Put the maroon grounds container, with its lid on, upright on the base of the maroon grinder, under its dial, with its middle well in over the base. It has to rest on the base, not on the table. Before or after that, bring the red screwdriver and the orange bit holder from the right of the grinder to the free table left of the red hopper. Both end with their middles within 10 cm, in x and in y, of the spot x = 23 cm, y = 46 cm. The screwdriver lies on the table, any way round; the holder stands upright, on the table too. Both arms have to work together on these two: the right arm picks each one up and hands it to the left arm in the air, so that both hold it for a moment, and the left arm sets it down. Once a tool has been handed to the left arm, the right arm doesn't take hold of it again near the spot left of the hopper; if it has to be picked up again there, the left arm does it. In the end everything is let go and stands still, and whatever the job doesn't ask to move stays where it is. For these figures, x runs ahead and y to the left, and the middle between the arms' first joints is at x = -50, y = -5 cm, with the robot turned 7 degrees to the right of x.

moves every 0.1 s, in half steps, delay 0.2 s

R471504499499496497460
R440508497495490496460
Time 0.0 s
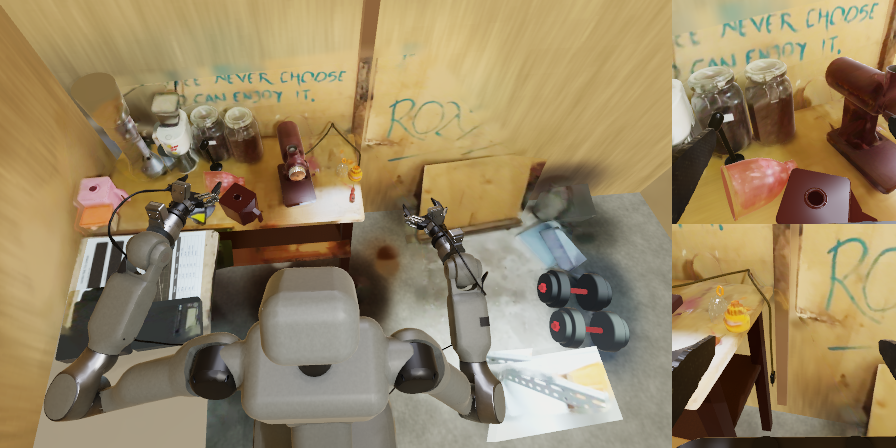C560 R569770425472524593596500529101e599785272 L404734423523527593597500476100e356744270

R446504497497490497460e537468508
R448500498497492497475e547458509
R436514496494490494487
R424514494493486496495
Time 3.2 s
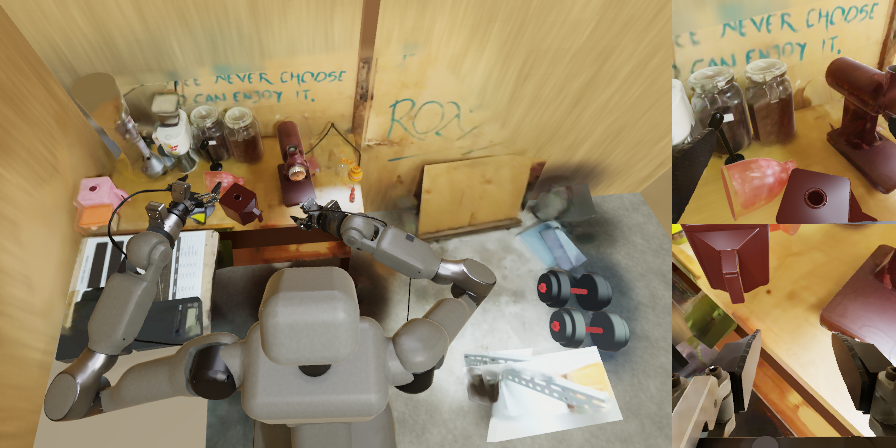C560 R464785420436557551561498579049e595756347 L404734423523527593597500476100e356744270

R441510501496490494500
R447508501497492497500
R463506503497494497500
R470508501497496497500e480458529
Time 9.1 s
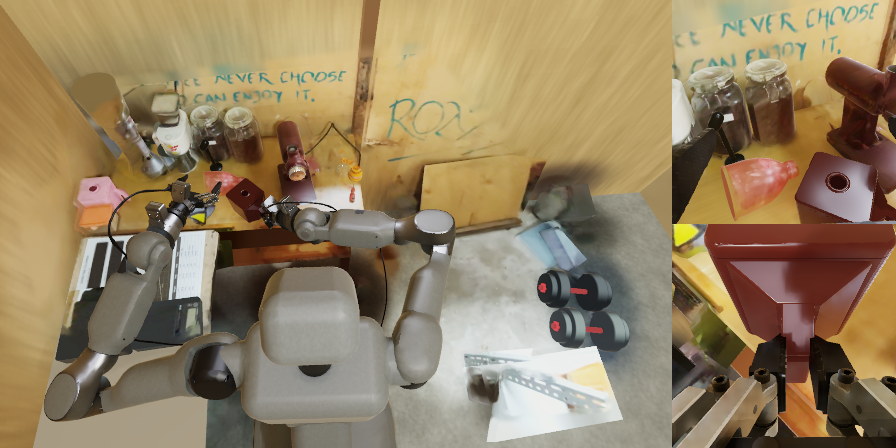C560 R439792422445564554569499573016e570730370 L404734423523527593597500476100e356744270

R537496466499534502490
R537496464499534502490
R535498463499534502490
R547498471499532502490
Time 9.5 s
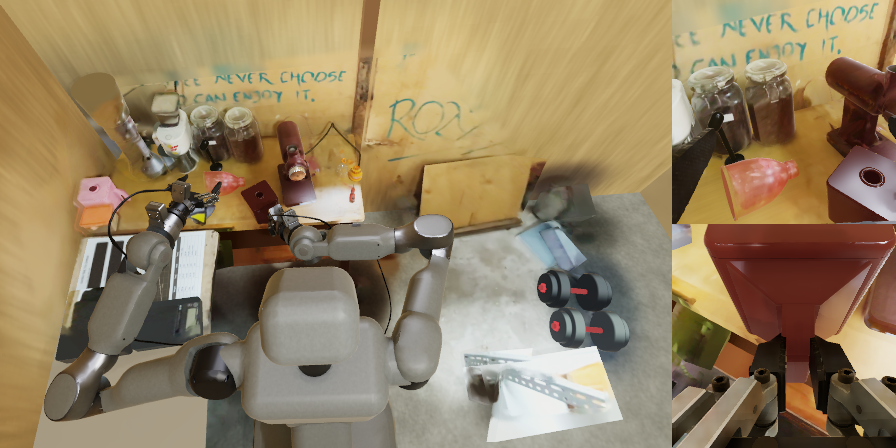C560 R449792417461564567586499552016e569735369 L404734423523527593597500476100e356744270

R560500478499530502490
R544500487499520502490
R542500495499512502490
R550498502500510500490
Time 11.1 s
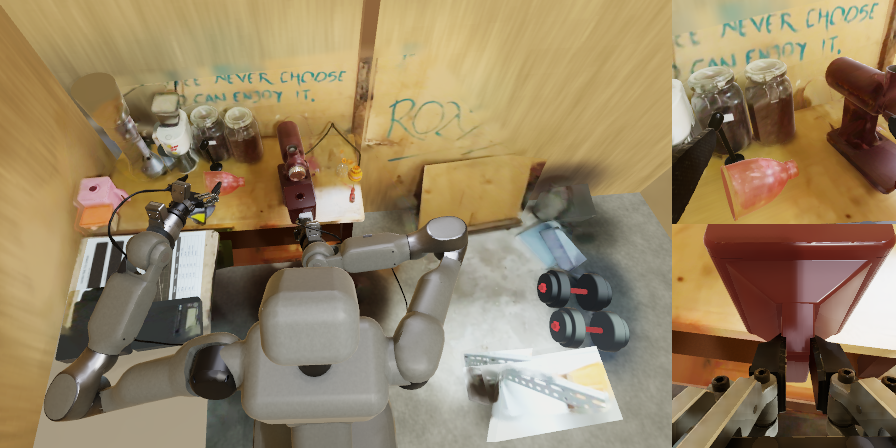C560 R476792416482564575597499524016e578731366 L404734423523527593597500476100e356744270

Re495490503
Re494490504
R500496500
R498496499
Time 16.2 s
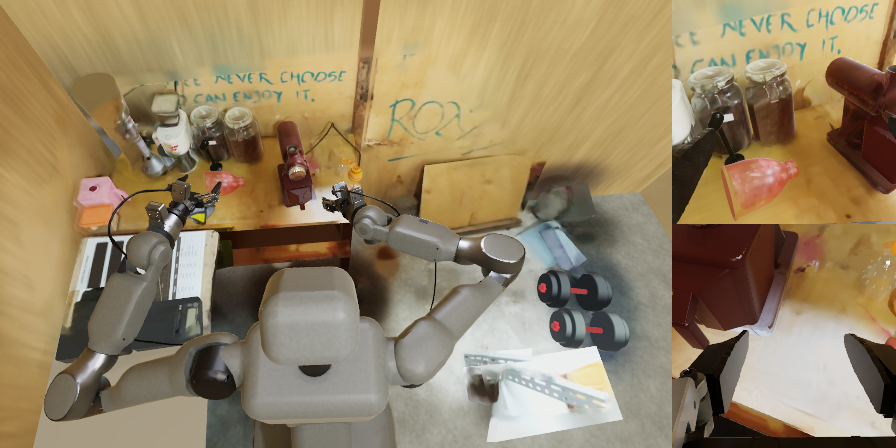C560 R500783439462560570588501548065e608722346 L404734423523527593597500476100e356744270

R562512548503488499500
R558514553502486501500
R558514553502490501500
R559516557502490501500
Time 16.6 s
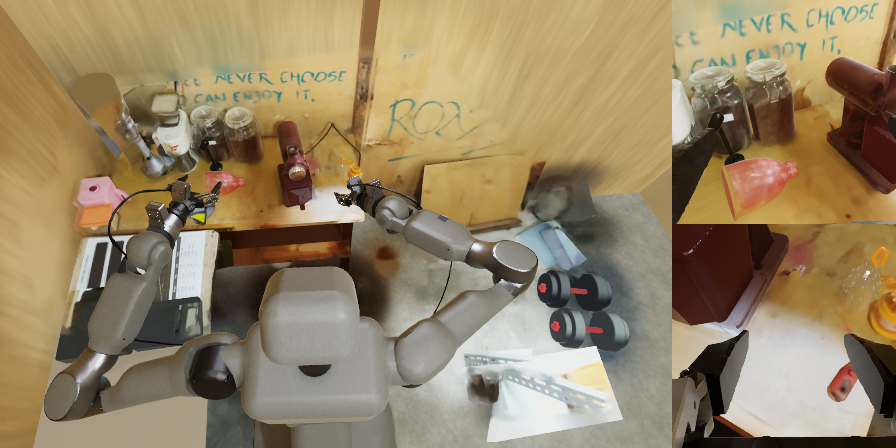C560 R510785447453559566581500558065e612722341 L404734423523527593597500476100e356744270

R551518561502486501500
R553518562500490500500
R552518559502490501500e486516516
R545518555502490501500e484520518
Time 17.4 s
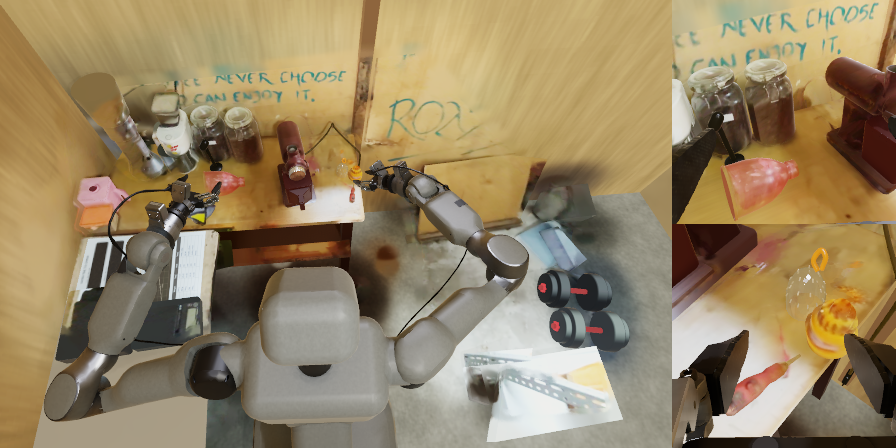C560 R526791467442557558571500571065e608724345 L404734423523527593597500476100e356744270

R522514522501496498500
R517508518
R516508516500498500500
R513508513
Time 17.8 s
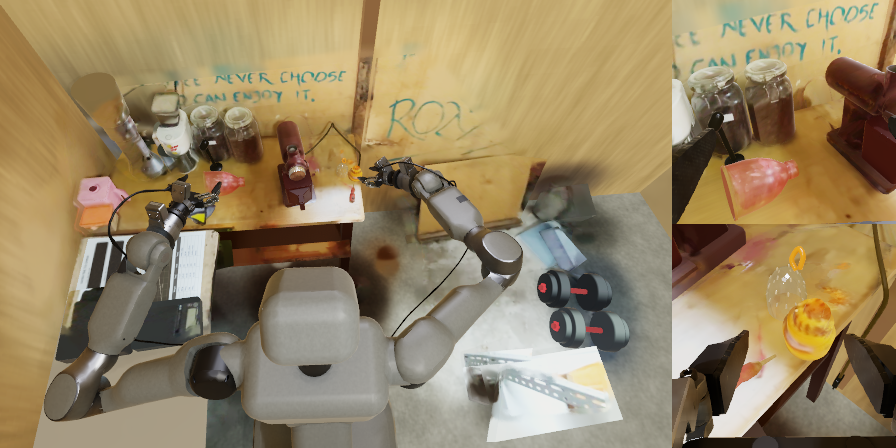C560 R529792470440557556568499574065e606725347 L404734423523527593597500476100e356744270

R515510513500498500500
R511508512
R511506512500498500500
R506506506
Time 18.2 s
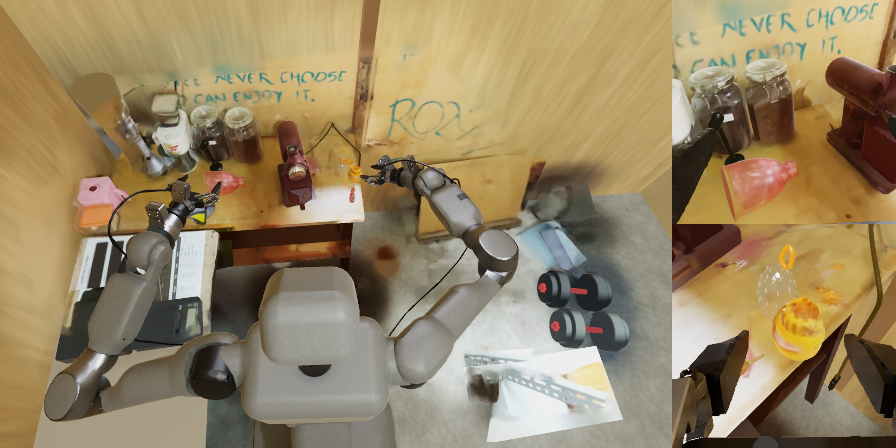C560 R531793473438556555566499575065e604726349 L404734423523527593597500476100e356744270

R503504503
R503504499
hold
hold
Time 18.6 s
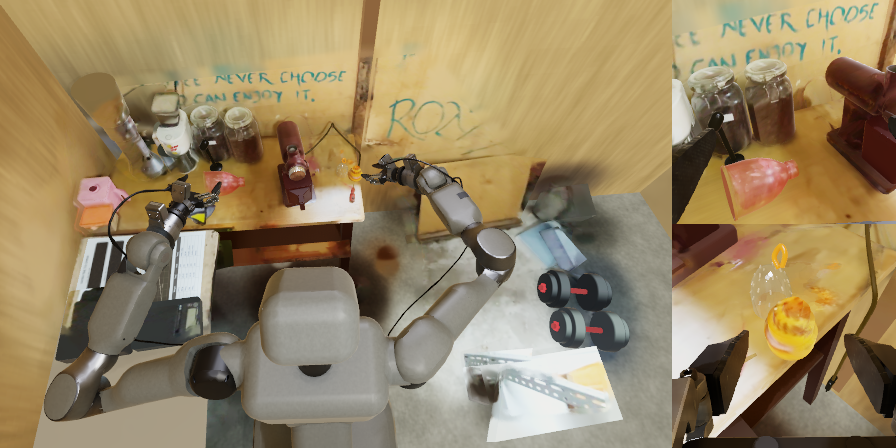C560 R532793473438556555566499575065e603726350 L404734423523527593597500476100e356744270

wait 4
R482516515
R468530525
R463532528
R484518518
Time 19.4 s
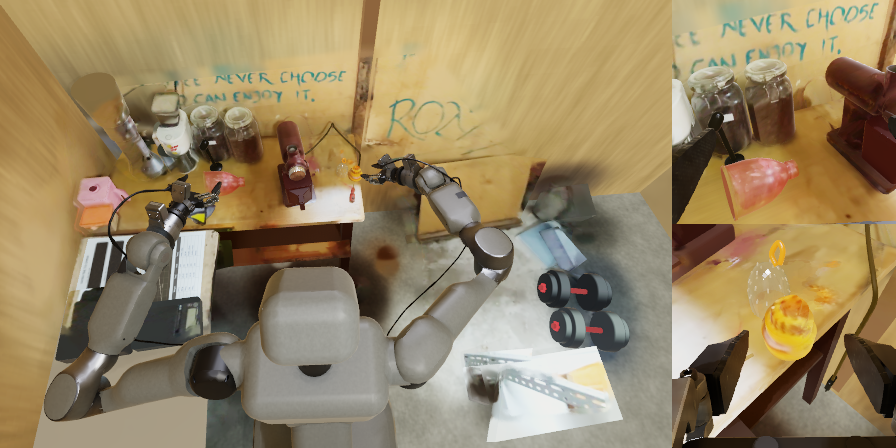C560 R528796475438556554565499576065e601727352 L404734423523527593597500476100e356744270

R492512518
R487512519
R482512517
R487510513
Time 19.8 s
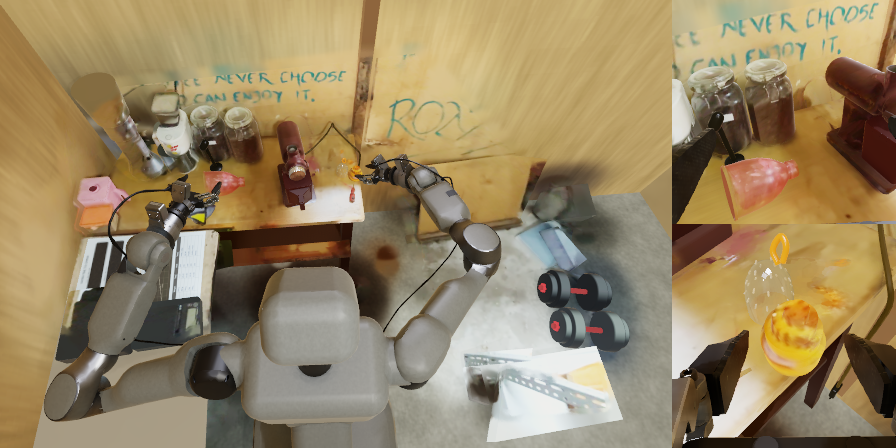C560 R525800479438556554566499576065e596730356 L404734423523527593597500476100e356744270

R492506512
R490506511
R490504511
R491504510
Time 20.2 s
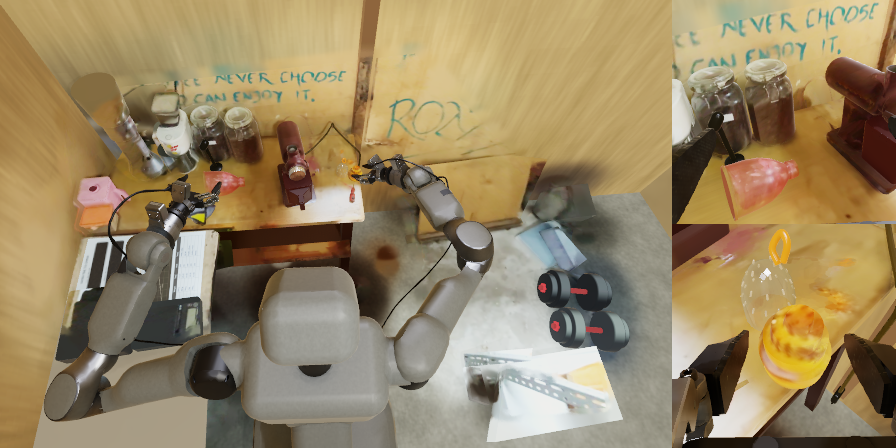C560 R523803481438557554566499575065e593731358 L404734423523527593597500476100e356744270

R492504510
R494502506
R497498503
R499496504
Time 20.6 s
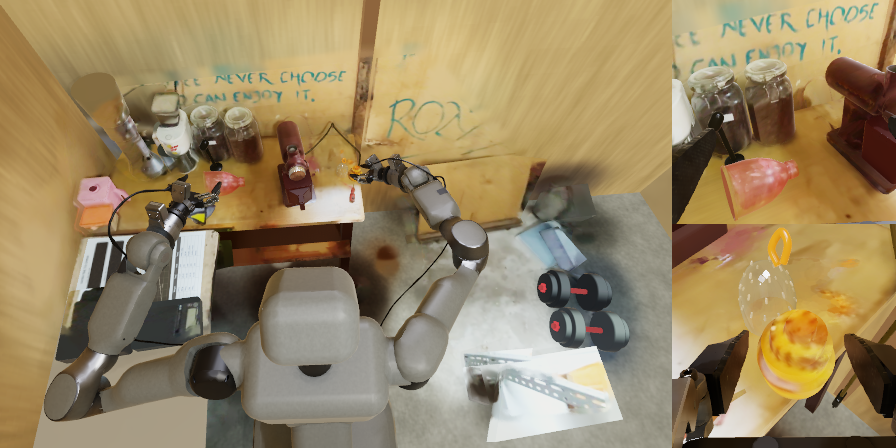C560 R521804482438557554566499576065e591732359 L404734423523527593597500476100e356744270

R499496504
R499496504
R499496502
hold
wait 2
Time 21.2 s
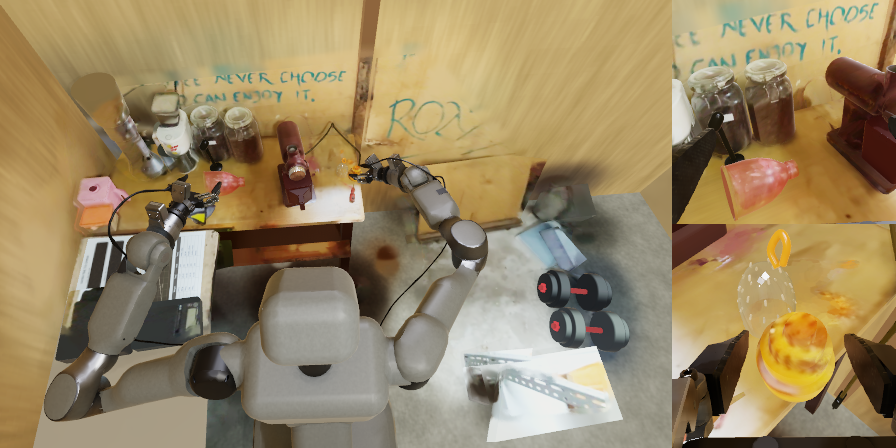C560 R521804482438556555566499575065e591732359 L404734423523527593597500476100e356744270

R500498500500500500460
R500498500500500500460
R500498500500500500460
R500500500500500500460
R500500500500500500460
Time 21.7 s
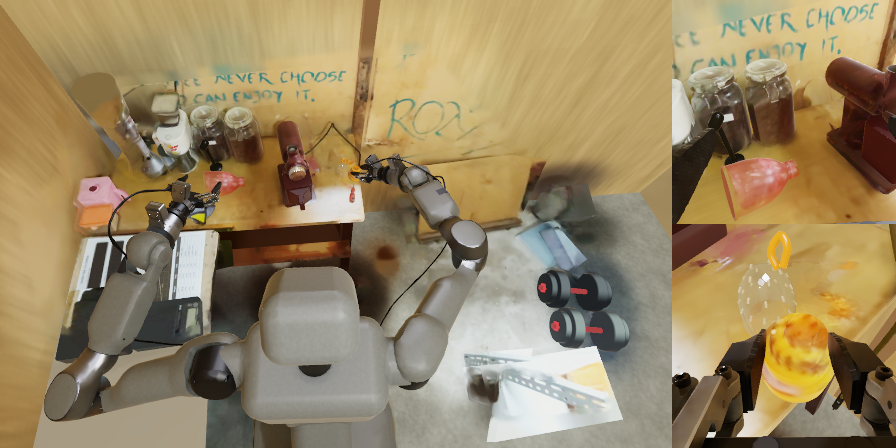C560 R521804482438556555566499575042e591732359 L404734423523527593597500476100e356744270

R500500500500500500460
hold
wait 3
R505470497 L504508501499506502474
R512442496 L508516503497514501474
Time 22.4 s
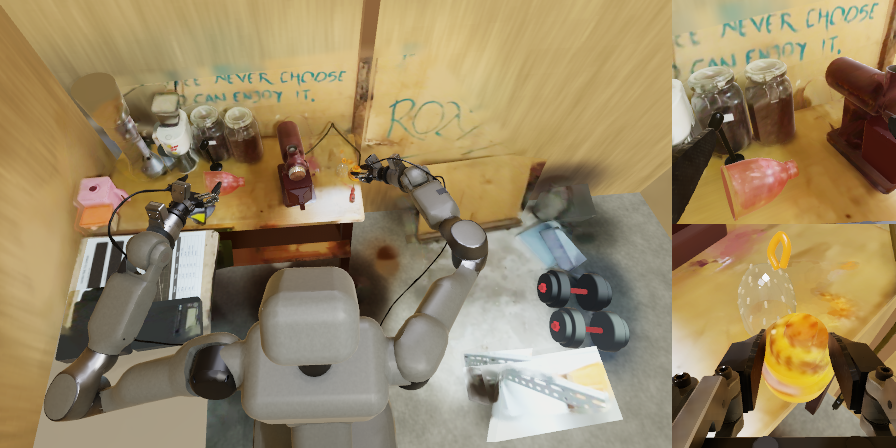C560 R521804482438556555566499575042e591731359 L404734423523527593597500476100e356744270

R511442499 L501516503497510501480
R500440494 L499518504497508501494e492466493
R494436481500496500490 L508520503497514501500e489458494
R495426484 L505526504497514503500
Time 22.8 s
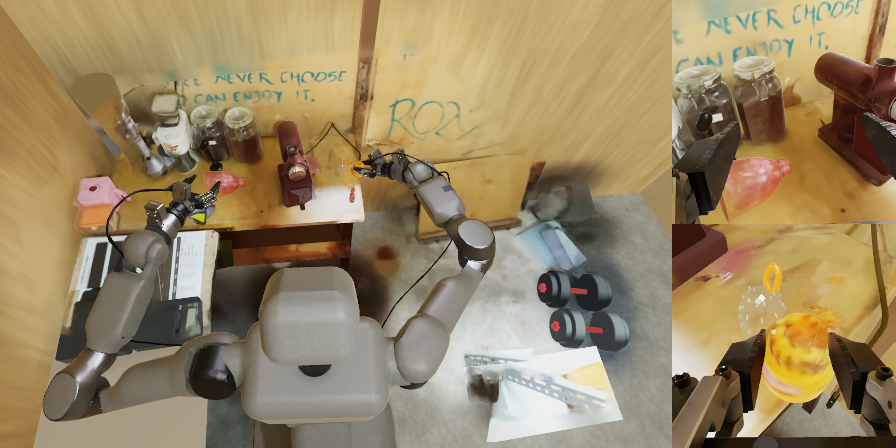C560 R523795481438557554566500575043e595727357 L406736423531528591595501467075e355742270

R480436472502490501490 L501526504497512503500
R464452456500486500490 L505524504497516503500
R461460453500486500490e520494484 L505524504495514503500
R459464451500486500490e520498484 L503526505495514503500
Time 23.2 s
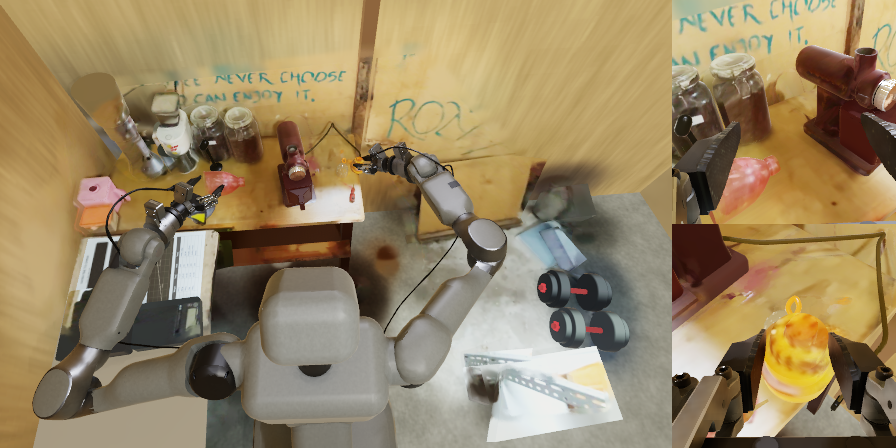C560 R520784475435557551562500579043e599723354 L409741424541530586590502456075e354736270

R452464448501486503490 L507526504497516503500
R452474448500486500490 L503526505497514503500
R452468448502486501490 L503526503497514503500
R454464447502486501490 L505528504497516503500
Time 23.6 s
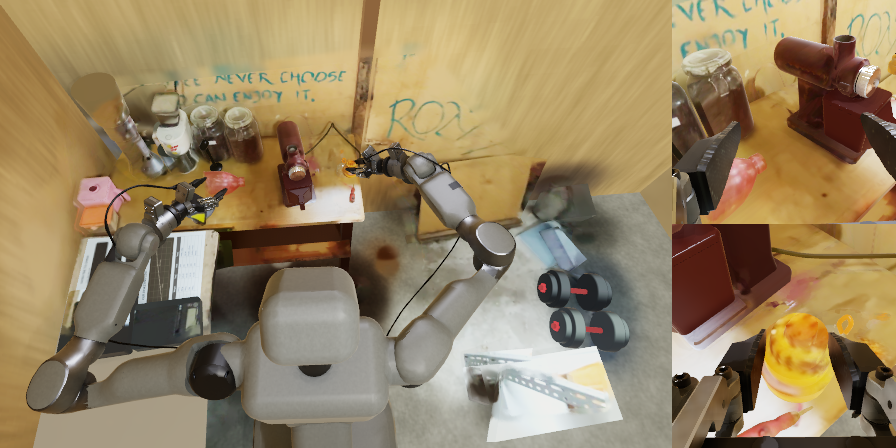C560 R512778466431557545554500584043e602721352 L411745424550533580585503447075e352731273

R456468448500486500490 L503528505495514503500
R454468449500486500490 L503528505495514503500
R452468448502486501490 L505526504497516503500
R456470450502486501490 L503528503497514503500
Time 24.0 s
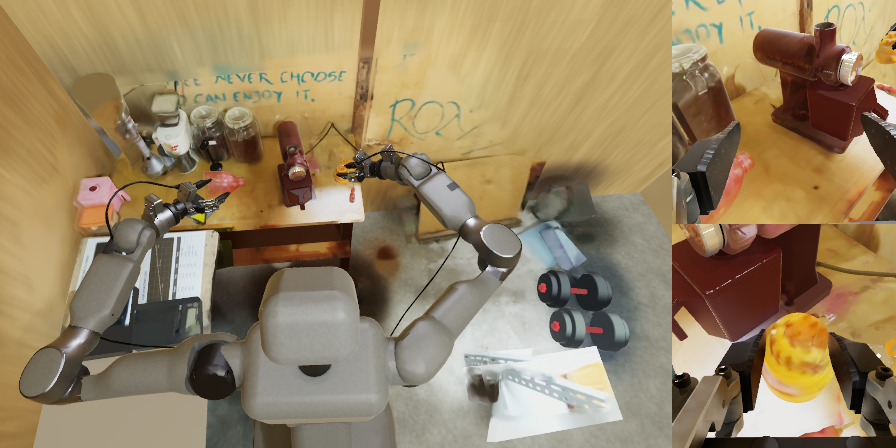C560 R504773456427557538546500589043e604719350 L414749424558535574578503437074e351724277

R451472450500484500490 L503528505495514503500
R446474453500484500490 L505530504495516503500
R447476457502484501490 L503528505497514503500
R440480459502484501490 L503530503495514503500
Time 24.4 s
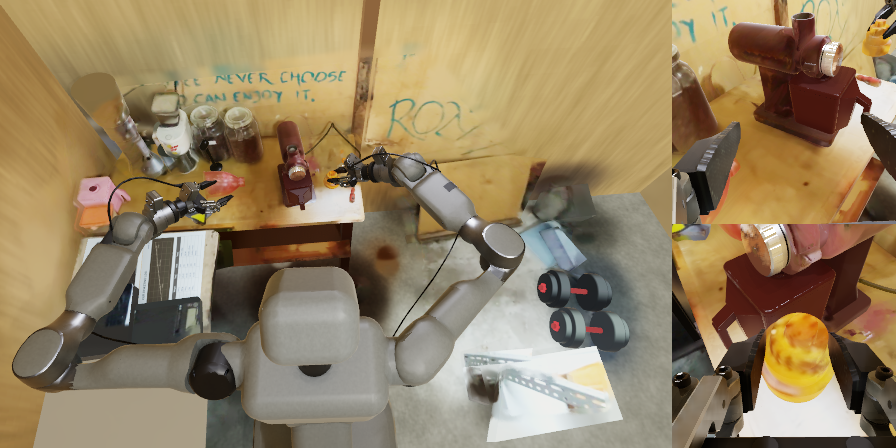C560 R495768446424557531537500593043e603717350 L416753425566537566569503428074e351714284

R437484462502484501490 L506530502495516503500
R436486464500484500490 L503528503497514503500
R437492469500484500490 L501530504497514503500
R432496476502486501490e468508527 L505528504495516503500
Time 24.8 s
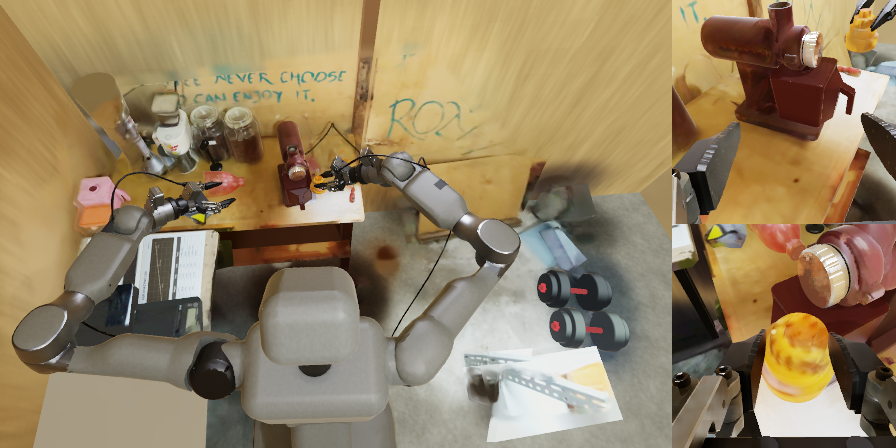C560 R483766439421557522527500596043e600716353 L418758425572539557561503421074e353705293

R435498481501486503490e466510527 L504526506494516504500
R434504482499486502490 L504526506496514505500
R432512488500486500490 L504526506499516504500e512494546
R434512491500488500490 L505524504497516501500
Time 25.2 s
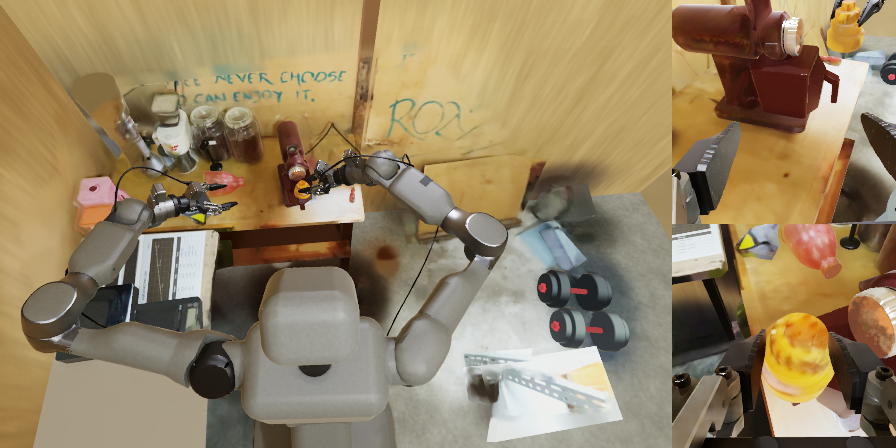C560 R470766434419556514517499599043e593717359 L420762425577542547551502414074e355700303

R435514491500488500490 L504524506497514503500
R435516493500486500490 L506524506497514503500
R435514491500488500490 L506522506497514503500
R437516494500488500490 L504524506497514503500
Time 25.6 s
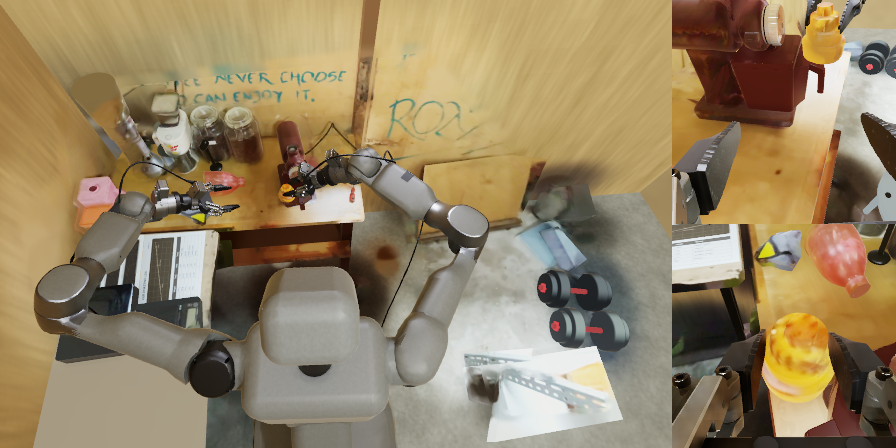C560 R456768431417556506507499600043e582718365 L422767425582544537541501409074e358699312

R441514495500488500490e444520524 L504522506497514501500
R446514497500490500490e448522518 L504520506499512502500
R463506498 L501516504499508502500
R470504501500496500490 L501510503499506502500
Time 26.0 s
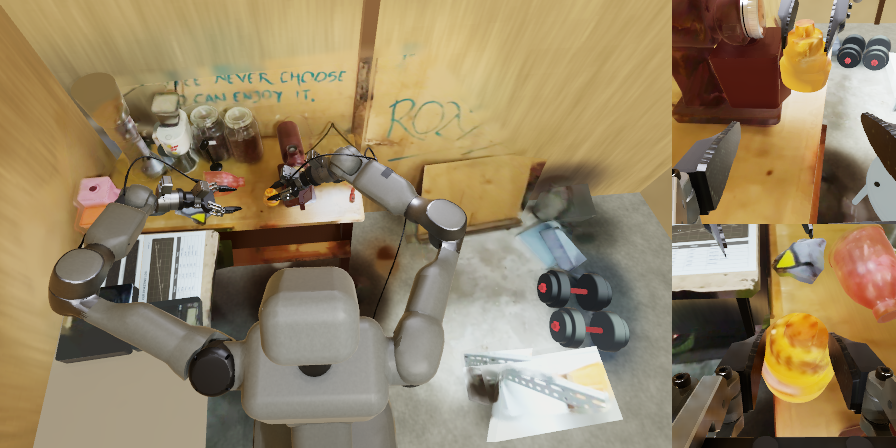C560 R443771429418557499498499600043e572720370 L423771425585545528531500405074e362699320

R473504499500494500490 L501508503499506502500
R475504498 L503506503499506502500
R483506501500498500490 L503506503
R485506501500496500490 L501504503500504500500
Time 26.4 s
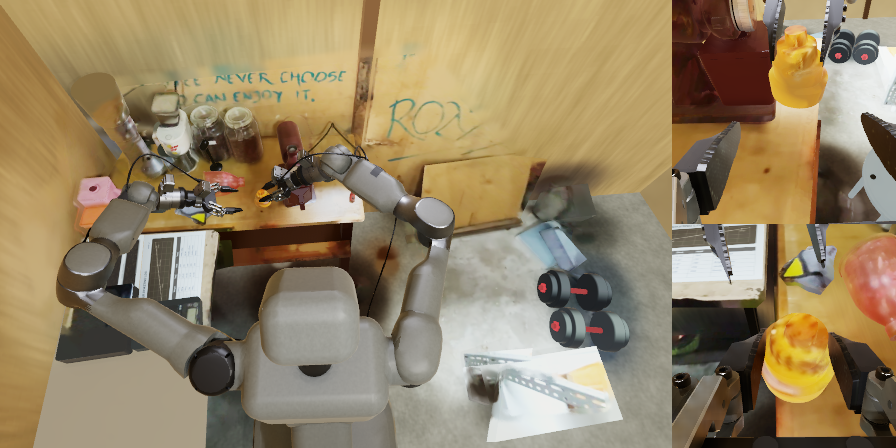C560 R438771429417556496494499600043e566721372 L424773425585547524527500404074e363700324

R484504499 L501504503
R485504499 L501504503498502499500
R487506500500498500490 L502504501498504499500
R489506501 L501504503
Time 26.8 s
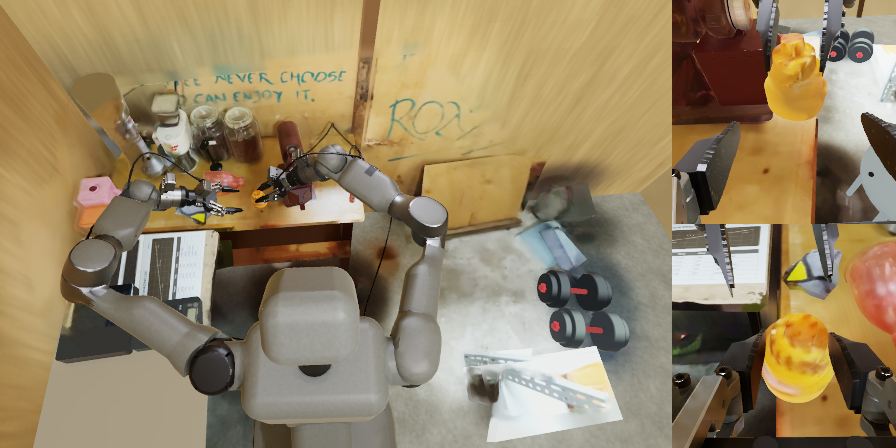C560 R435772428418556494493499600043e562721372 L424773425586547522525500403074e364700326

R496504501 L501502504
hold
hold
hold
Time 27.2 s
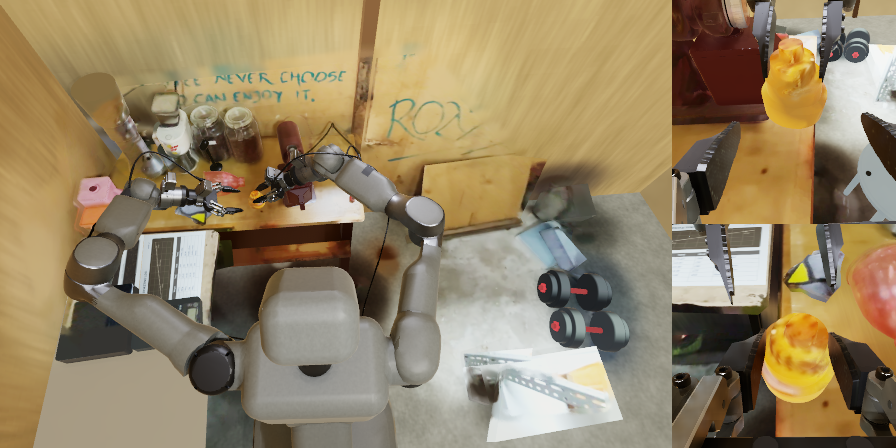C560 R433772428418556494492499600043e561722373 L425774426586547521524499403074e365701328

L522512505
L537520508
L544522506
L527514502
L520510502
L520510504
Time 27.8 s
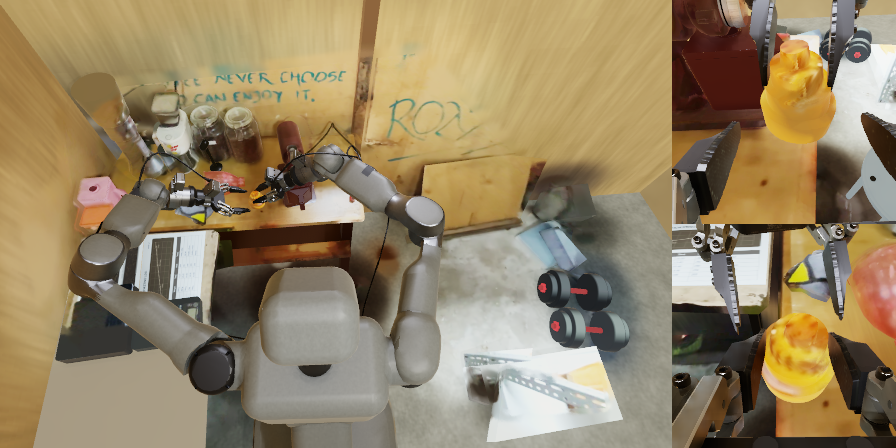C560 R433773428418556494492499600043e561722373 L431777427586547520523499403074e367701330

L522512503
L518510502
L516508501
L516508501
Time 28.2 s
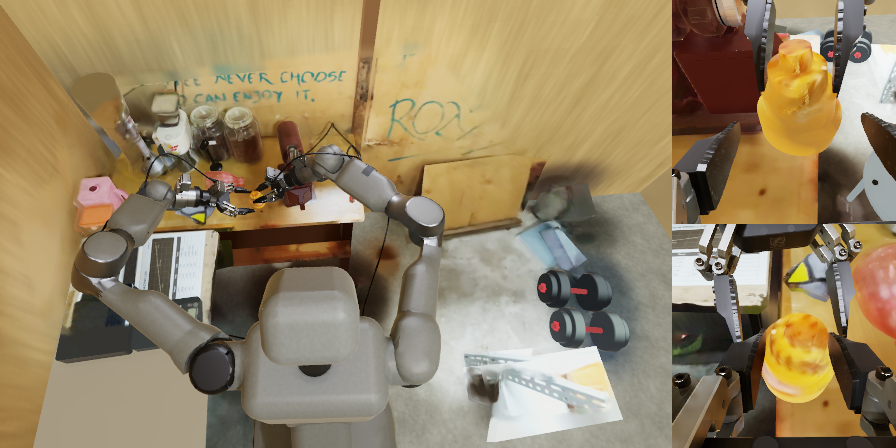C560 R433773428418556494492499600043e561722373 L434779428586547521524499403074e368701332

L516508501
L516508501
L510504501
L506502500
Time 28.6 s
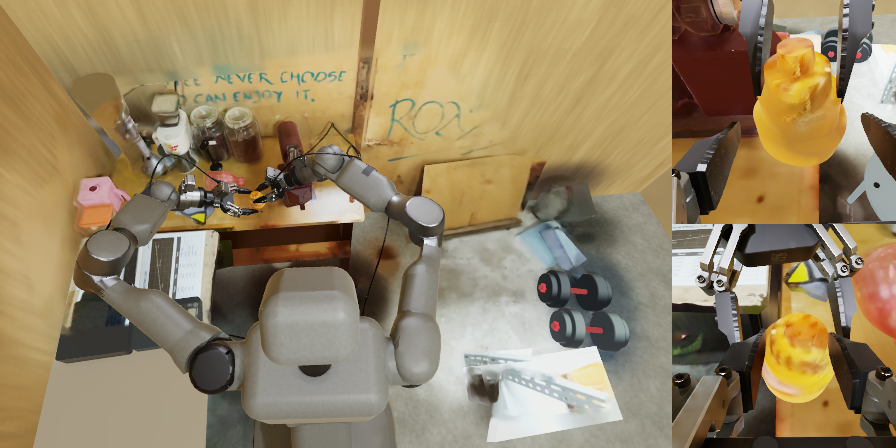C560 R433773428418556494492499600043e561722373 L436781429586547521524499403074e368702333

hold
hold
hold
L502500501502500501460
L501500498500500500460
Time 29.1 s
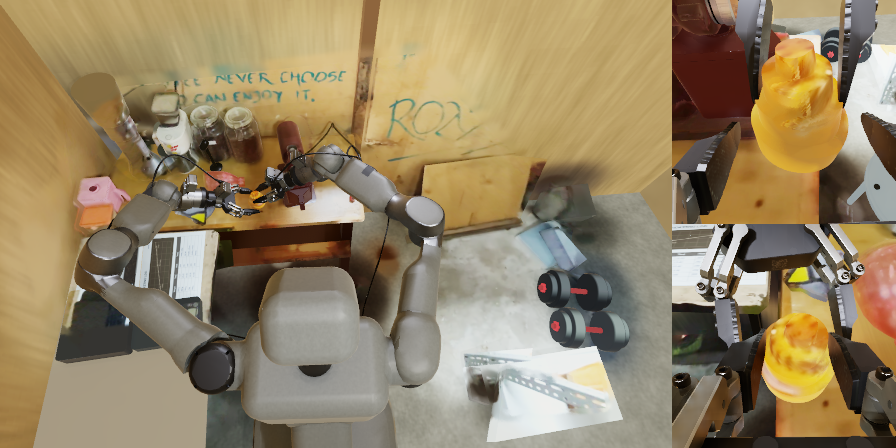C560 R433773428418556494492499600043e561722373 L437781429586547520524499403074e369702333

L501500498500500500460
L499500497500500500460
L499500497500500500460
L500500500500500500460
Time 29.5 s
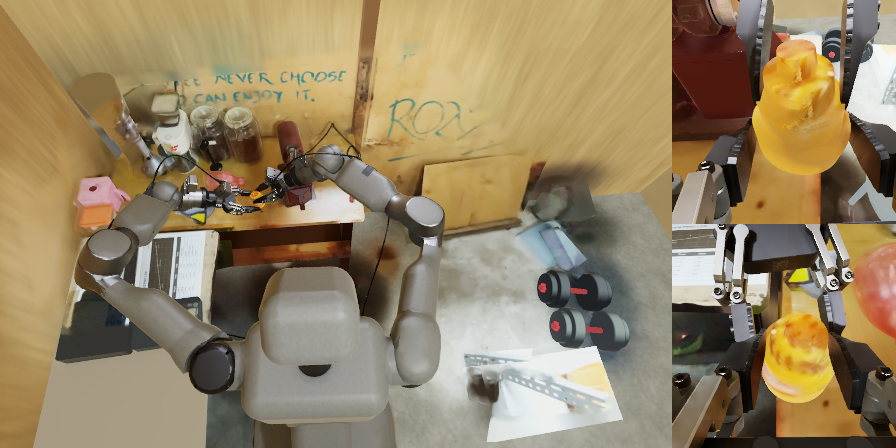C560 R433773428418556494492499600043e561722373 L437781429586547521524500403054e369702333

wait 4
R499500502500500500514
R499500502500500500514
R499500502500500500512
hold
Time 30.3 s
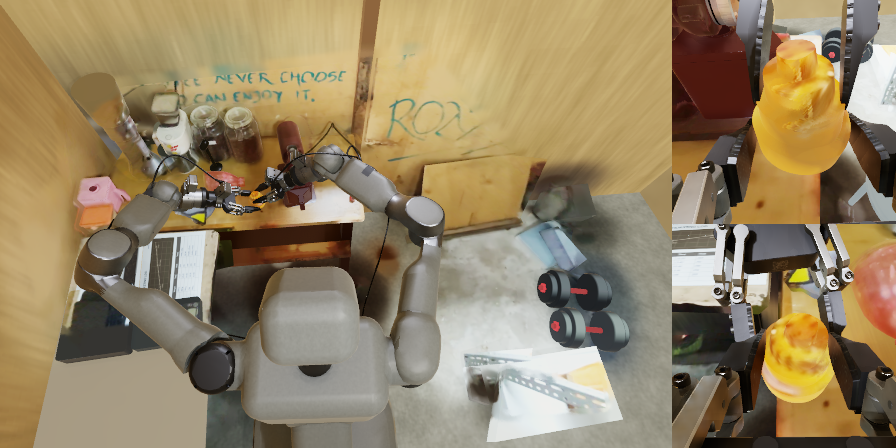C560 R433773429418556494492499600051e561722373 L437781429586547521524500403054e369702333

hold
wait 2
R525482500
R550466502
R544468506
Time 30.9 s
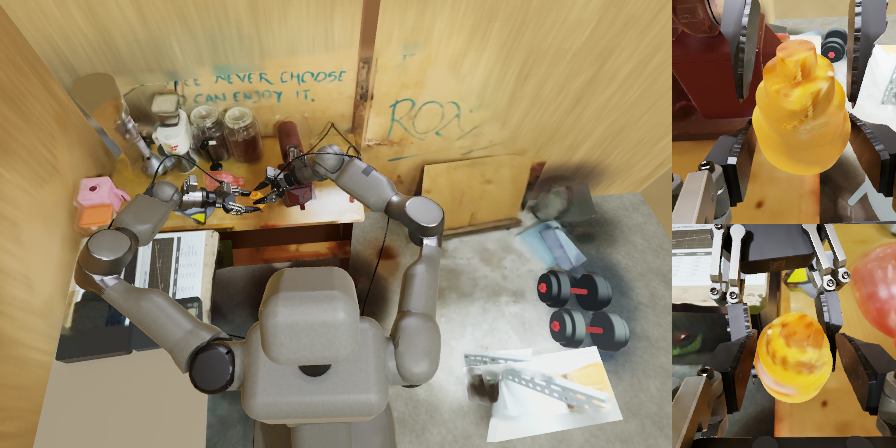C560 R434772428418556493491500600054e562721372 L437781429586547521524500403054e369702333

R546480507500512500500 L478500495
R556492502496522499500 L459500491
R552496500499518497500 L457502496
R539504496499520497500 L448506504500492500490
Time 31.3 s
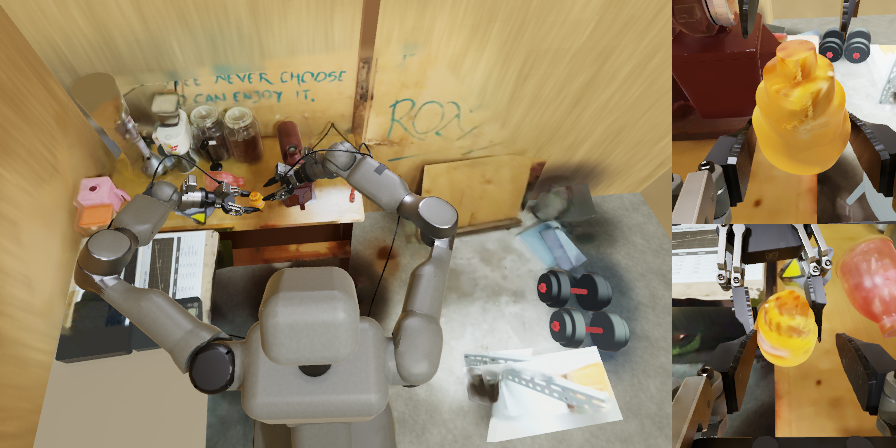C560 R446769431418557501501500600054e572720370 L434781428586546520523499403054e368702332

R539514496496528499500 L435506506500488500490
R535514497498520499500 L446506505500488500490
R530520491497518497500 L447508514500486500490
R537518497497528497500 L442510523500482500490
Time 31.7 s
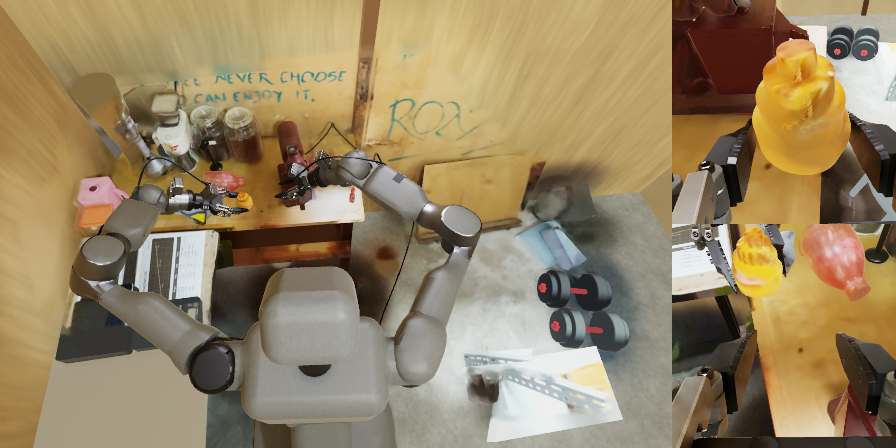C560 R455770433420558514518501598054e584721364 L424782428585547525529499404054e366704330

R535516497498522499500 L448510518500484500490
R531518489496520499500 L448512518500482500490
R539520498496528499500e535490476 L439512524500478500490
R533516496498520499500e527478482 L448510518500484500490
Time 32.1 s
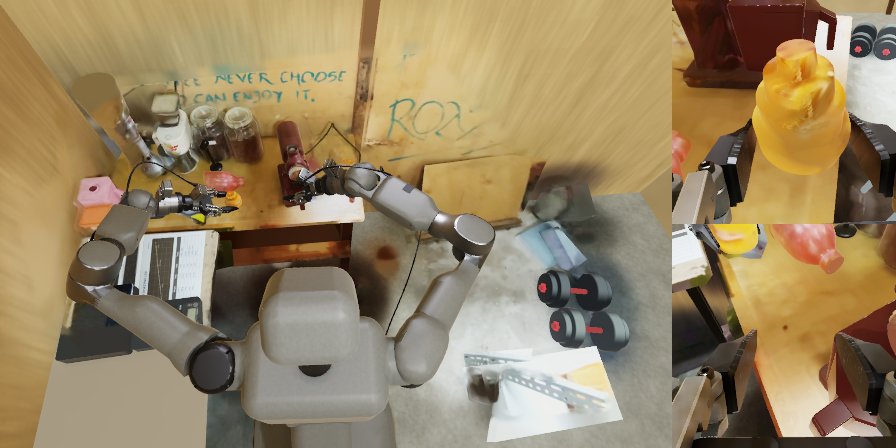C560 R462773434424559527535502594054e591723360 L415784432582547534539499408054e364705327

R534518494499520496500 L448512518500484500490
R542516501497528495500 L441512527500480500490
R533514496497520497500 L449510519500482500490
R531518495498520499500 L448510518500482500490
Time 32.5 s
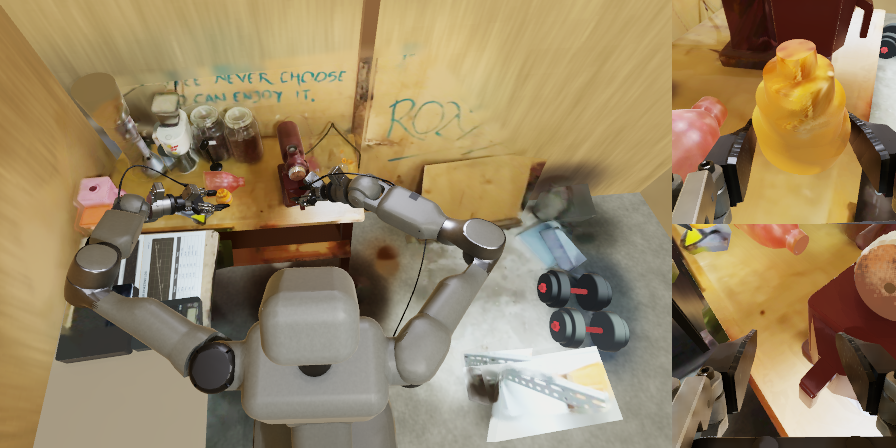C560 R471777435432561541553503585054e597722356 L404786437576547544550499414054e363707325

R542520501498528499500e520488484 L439512524500480500490
R531518495496520499500e514478490 L449510519500484500490
R533516496497520495500 L448512518500484500490
R544516506499530497500 L439512524500480500490
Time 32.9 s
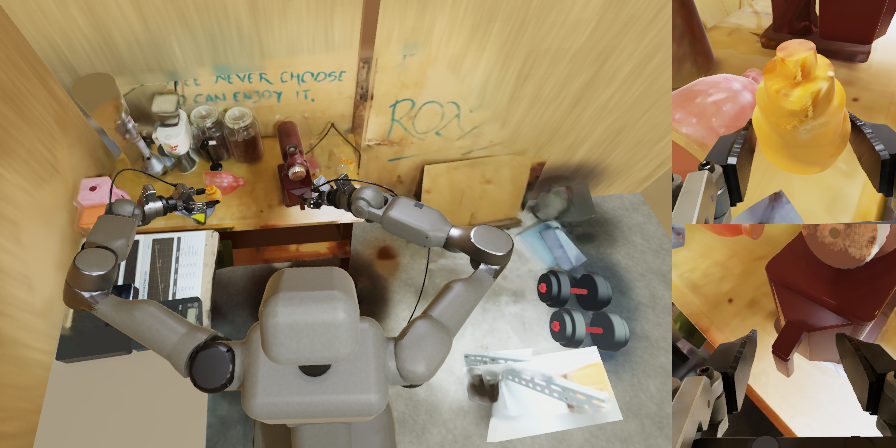C560 R477781435440563549566504575054e601723353 L393788441571547553560499420054e362708324

R532514498498522499500 L448510518500482500490
R529520495496520499500 L447508520502482501490
R541518503499528497500e503498497 L439510526502480501490
R532516498499522497500e503494497 L449510519500484500490
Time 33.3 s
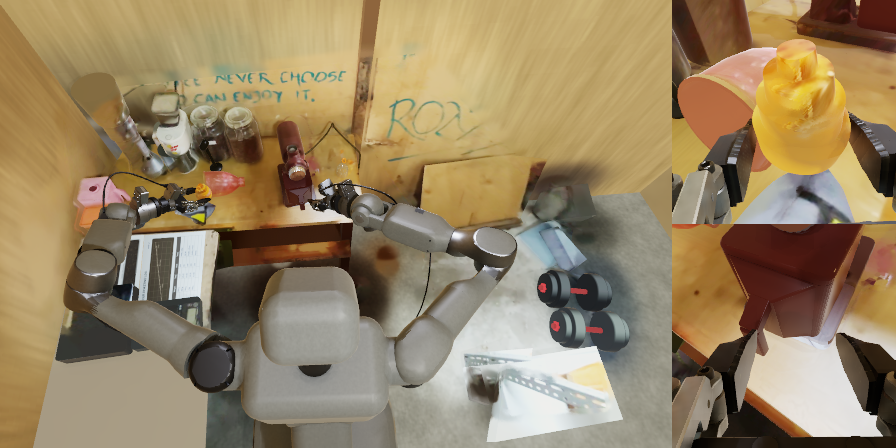C560 R485784437451564559579504562054e602722351 L384790446564547561569500428054e361710324

R531518495497520497500 L448512518500484500490
R542516506499530497500 L439510524501478498490
R531514502498522499500 L449510519500484500490
R527520494496520499500 L452510518500484500490
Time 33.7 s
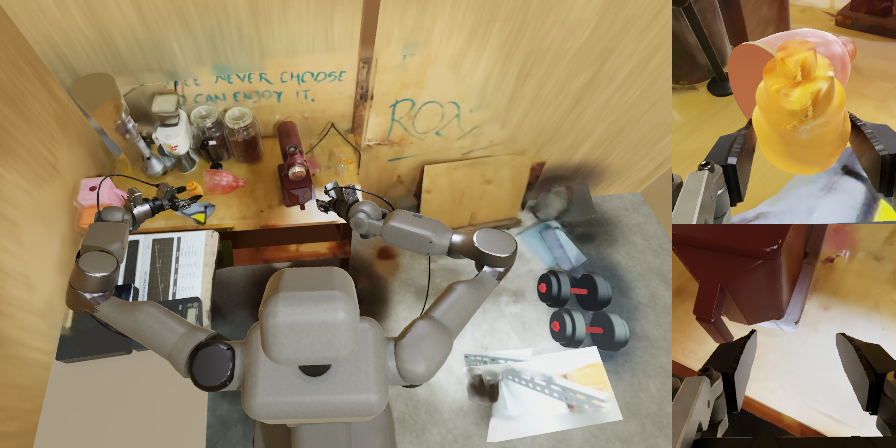C560 R494787438465565567590502544054e602723351 L372793450555547569578499438054e361712324

R543520504496528499500 L439510526500480500490
R528516499498520499500 L452508518500484500490
R530516499499522497500 L449510519502484501490
R542520501497528497500 L439510524502480501490
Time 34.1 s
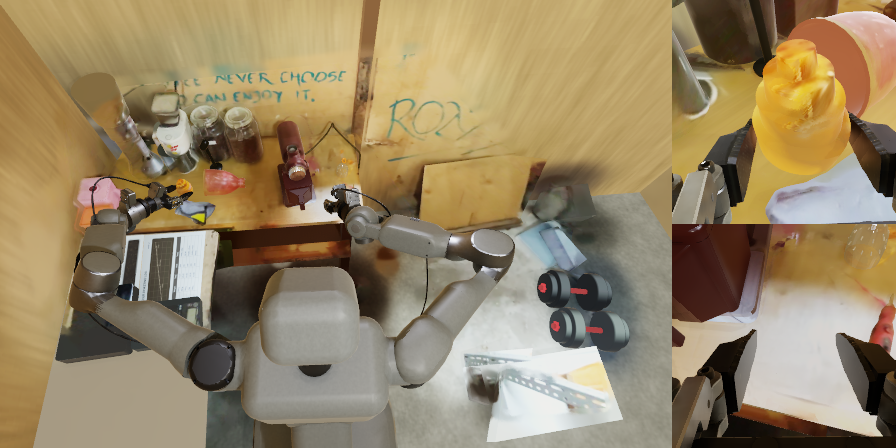C560 R501791439477567570596502529054e601725352 L362795454547547575585499447054e362715325

R528518499496520499500e492524506 L449510519499484502490
R525514502498518499500e492526504 L456506517500486500490
R530514504498522499500 L458506520500486500490
R528516503498520499500 L456510517500486500490
